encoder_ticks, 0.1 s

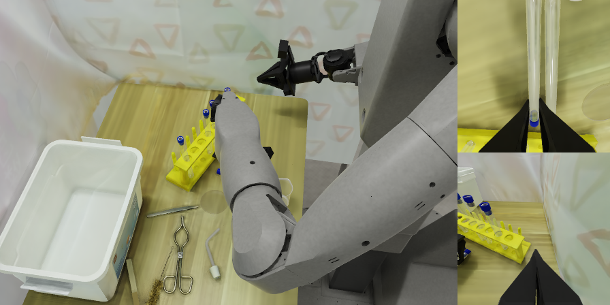R joints 45 -6 -1 126 -4 -12 -4, 354 -247 134, 93 -3 -36, -2 -100 4, 0. L joints 48 28 -90 -94 -44 -36 75, 398 -25 15, -9 4 -99, 32 95 1, 14. Camera 318 697 1002, 8 -61 -79, -99 -13 0
2556,1982,2040,3483,2005,1908,2007,0,2590,2361,1027,977,1546,1641,2906,14

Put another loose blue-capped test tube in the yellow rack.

2556,1982,2040,3483,2005,1908,2007,0,2590,2361,1027,977,1546,1641,2906,0
